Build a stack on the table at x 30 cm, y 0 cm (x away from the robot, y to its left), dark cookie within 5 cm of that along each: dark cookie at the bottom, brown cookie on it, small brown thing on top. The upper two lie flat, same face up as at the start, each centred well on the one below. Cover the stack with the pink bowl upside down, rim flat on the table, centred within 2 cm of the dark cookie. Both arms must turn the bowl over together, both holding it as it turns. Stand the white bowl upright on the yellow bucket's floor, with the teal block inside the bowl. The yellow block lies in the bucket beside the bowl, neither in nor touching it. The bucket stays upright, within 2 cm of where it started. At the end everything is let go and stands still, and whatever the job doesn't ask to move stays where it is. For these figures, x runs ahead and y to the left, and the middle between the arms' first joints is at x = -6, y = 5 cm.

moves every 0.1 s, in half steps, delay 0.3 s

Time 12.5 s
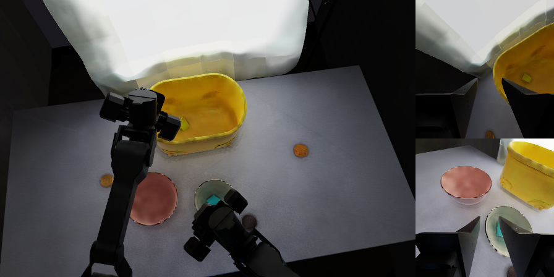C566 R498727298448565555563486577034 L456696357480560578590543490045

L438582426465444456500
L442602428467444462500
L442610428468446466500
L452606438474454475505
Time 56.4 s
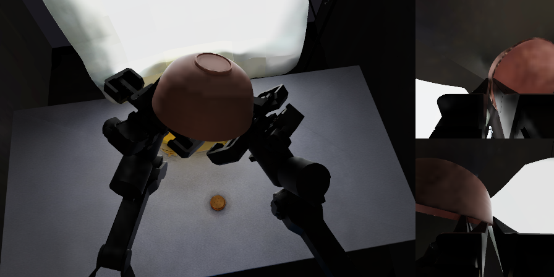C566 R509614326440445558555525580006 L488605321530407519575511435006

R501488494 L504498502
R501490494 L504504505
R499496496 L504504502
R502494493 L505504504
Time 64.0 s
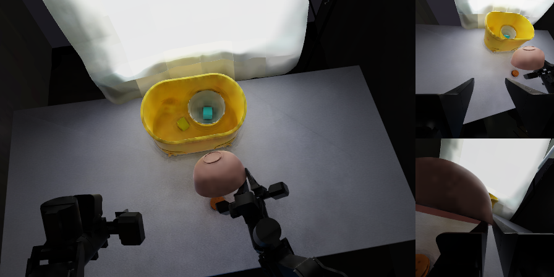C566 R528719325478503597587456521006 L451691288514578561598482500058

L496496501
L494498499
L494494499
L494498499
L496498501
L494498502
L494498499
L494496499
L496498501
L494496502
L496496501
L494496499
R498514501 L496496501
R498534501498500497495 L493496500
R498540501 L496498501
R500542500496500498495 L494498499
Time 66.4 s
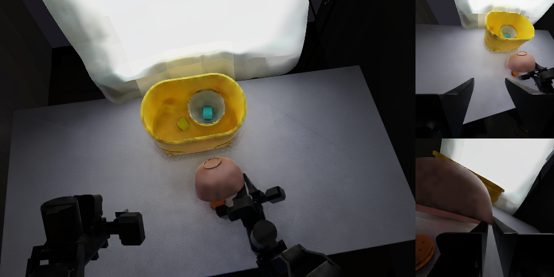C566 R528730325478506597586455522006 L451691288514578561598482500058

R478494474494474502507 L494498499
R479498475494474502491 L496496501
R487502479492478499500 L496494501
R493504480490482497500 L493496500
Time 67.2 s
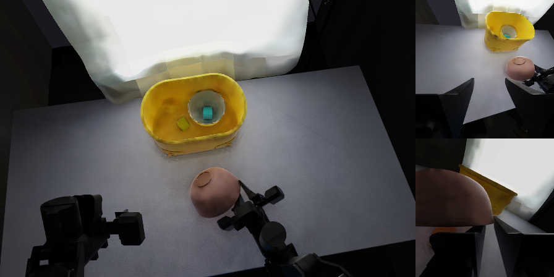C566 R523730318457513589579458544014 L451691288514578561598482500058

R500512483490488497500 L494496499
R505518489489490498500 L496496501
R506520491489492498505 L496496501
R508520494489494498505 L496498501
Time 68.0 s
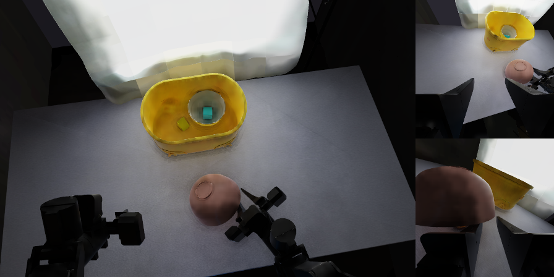C566 R524735313444526579570464561025 L451691288514578561598482500058

R512520493486498501500 L496496501
R517520493484502502500 L493496500
R517520493482504503500 L494500499
R518518494484504505500 L496496501
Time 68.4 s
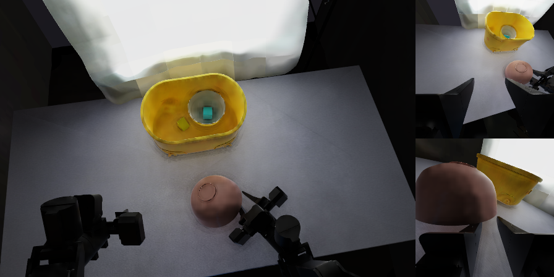C566 R525739311440531574567469567027 L451691288514578561598482500058

R517518493484504505500 L494498499
R519518496484506505500 L493496500
R521520495481506504500 L496496501
R518516494484506505500 L496496501
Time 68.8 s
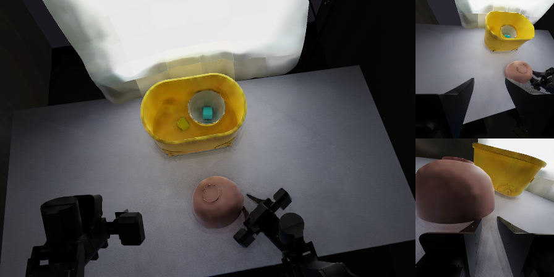C566 R529742310442538572570479568027 L451691288514578561598482500058

R518508494473512507490 L494496502
R518498494464516512490 L494496499
R520494497459520512490 L494498499
R519496496459520512494 L496498501
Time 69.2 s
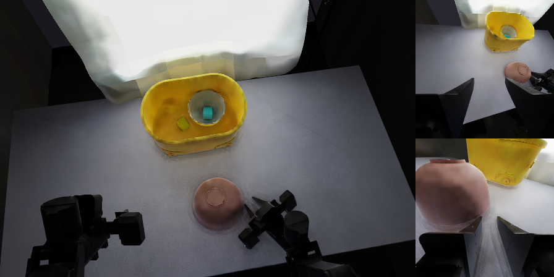C566 R533745309444545569574490567023 L451691288514578561598482500058

R519496496459522512500 L494498499
R519496496459524512500 L494496499
R521484485476514508500 L494496499
R522474476491504502500 L494498499
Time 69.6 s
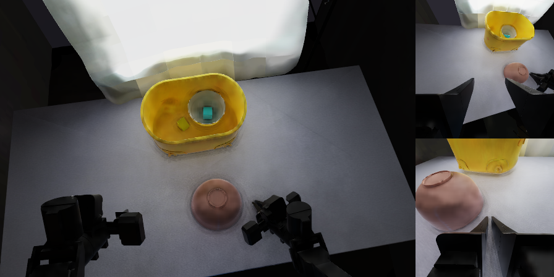C566 R537745308448558563582513555007 L452691288514578561598482500058

R537452473495506494509 L494498502
R546434471492512489509 L494496499
R557416473487520485525 L494496499
R565406477481526481520 L496496501
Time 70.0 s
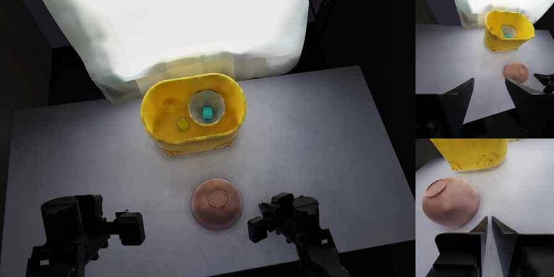C566 R541741305451565558586524545009 L452691288514578561598482500058

R560408481481524481526 L496498501
R554420483484520482514 L496496501
R539442486489514488514 L494496499
R527460490491510492505 L494498499
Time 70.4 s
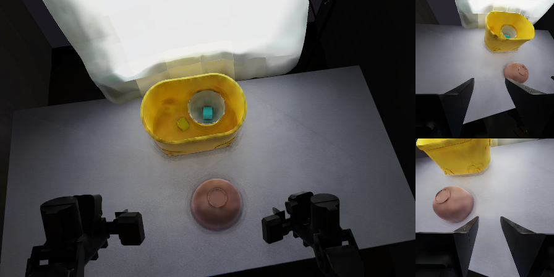C566 R553724300467575557594518530043 L451691288514578561598482500058

R512482496495504496500 L494498499
R504494499 L494496499
L494496499
L494496502
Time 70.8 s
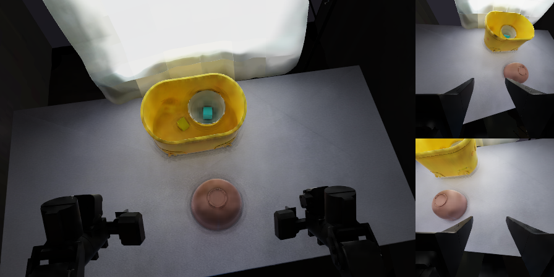C566 R560713298478582554597512521061 L452691288514578561598482500058

L496496501
L494498499
L494498499
L493498500
L496494501
L494496499
L494498499
L496498501
L494498499
L496496501
L494500499
L497498500
L494498499
L493498500
L496494501
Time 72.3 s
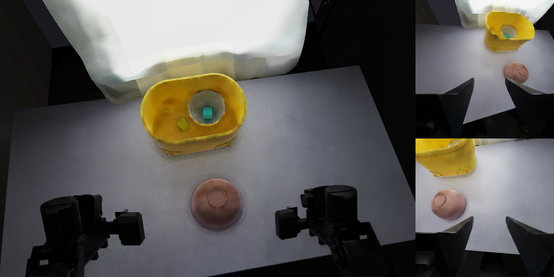C566 R561713298479582553597512520060 L451691288514578561598482500058

L496498501
L494496499
L493498500
L496494501
L494496499
L494496499
L494498499
L494496499
L496498501
L496498501
L493496500
L493498500
L493498500
L494498499
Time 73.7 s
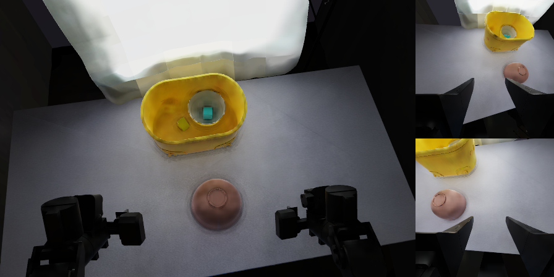C566 R561713298479582553597512520060 L452691288514578561598482500058

L497498500
L496496501
L494498499
L493498500
L494498499
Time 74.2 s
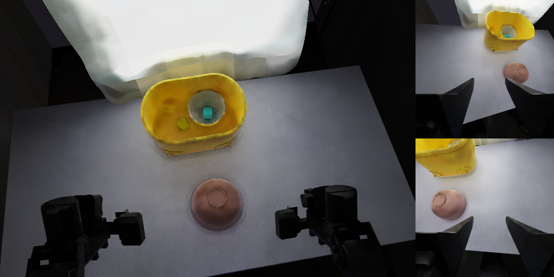C566 R561713298479582553597512520060 L451691288514578561598482500058

done
